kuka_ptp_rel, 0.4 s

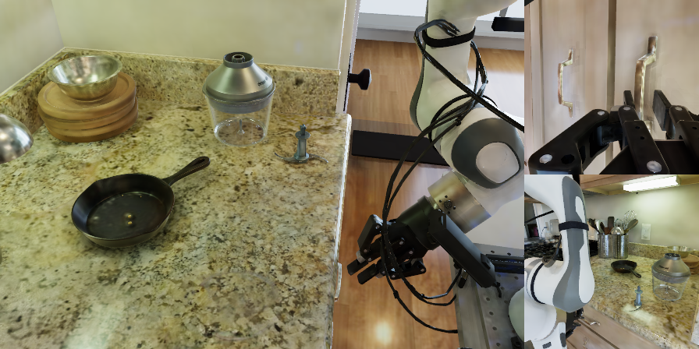R joints -9 20 -24 -171 127 122 -80, 278 -64 -80, 66 29 -69, 71 3 70, 24. Camera 315 467 517, 19 -77 -61, -97 -24 0

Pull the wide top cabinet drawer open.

PTP_REL {A1 -0.68, A2 0.05, A3 0.77, A4 0.11, A5 0.31, A6 0.21, A7 0.01}
GRIP(24.6)
